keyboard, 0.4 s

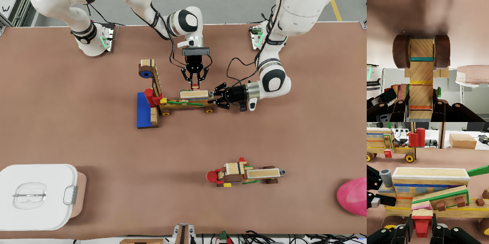R 41 828 498, 3 50 -86, -100 -5 -6, 31. L 112 836 435, -97 26 -5, 5 -1 -100, 32. Camera 933, -2 94 35, 100 2 0

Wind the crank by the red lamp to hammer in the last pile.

R> a25 f18 s1 x31 L> x32
